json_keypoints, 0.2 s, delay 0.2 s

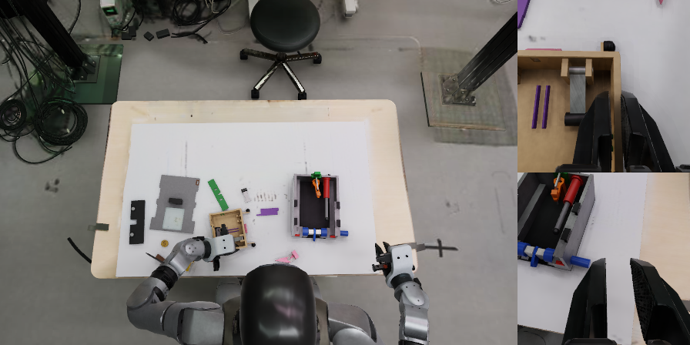R 169 -288 168, 80 14 -58, 17 -99 0, 16. L 180 93 26, 11 -73 -68, -99 -16 2, 5. Camera 65 38 1115, 31 -1 -95, -1 -100 1
{"right": {"points": [72.7, -304.8, 238.0, 165.9, -270.3, 168.3, 172.1, -306.0, 168.4]}, "left": {"points": [167.9, 180.0, 107.9, 168.1, 90.9, 26.6, 192.9, 94.9, 26.1]}}

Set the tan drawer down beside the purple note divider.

{"right": {"points": [72.7, -304.8, 238.0, 165.9, -269.5, 168.5, 172.3, -306.4, 168.5]}, "left": {"points": [167.8, 179.7, 122.5, 169.9, 91.2, 40.9, 189.7, 94.3, 40.4]}}
